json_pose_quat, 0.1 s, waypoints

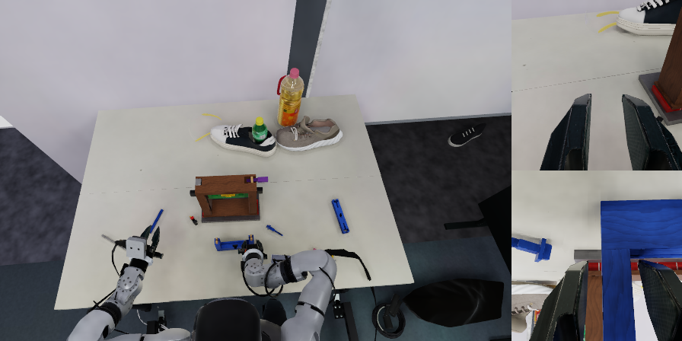R 294 -43 45, 70 3 -72, -4 100 0, 33. L 320 252 151, 96 -20 -20, -21 -98 -3, 21. Camera 36 -40 1035, 47 -3 -88, -5 -100 1
{"right": {"position": [0.294, -0.043, 0.045], "rotation": [0.376, -0.018, 0.926, 0.009], "gripper": 0.033}, "left": {"position": [0.320, 0.252, 0.151], "rotation": [0.056, 0.770, -0.090, 0.629], "gripper": 0.021}}

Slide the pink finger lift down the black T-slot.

{"right": {"position": [0.266, -0.043, 0.075], "rotation": [0.378, -0.016, 0.926, 0.010]}, "left": {"position": [0.320, 0.253, 0.151], "rotation": [0.058, 0.768, -0.091, 0.632], "gripper": 0.020}}
